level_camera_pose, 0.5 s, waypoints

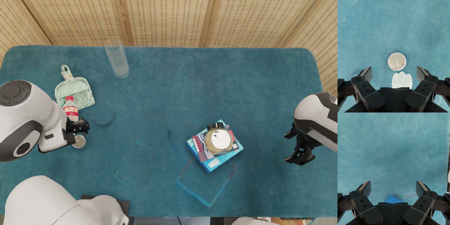R 400 747 167, -20 97 -15, -25 -20 -95, 80. L -324 766 210, 0 100 -2, -94 0 -33, 80. Camera 871, 1 93 36, 100 -1 0
R600687292480597485475480405080 L419691302500600498406500467080

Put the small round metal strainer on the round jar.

R600687292479597485475480405080 L416697303500600499405500469080
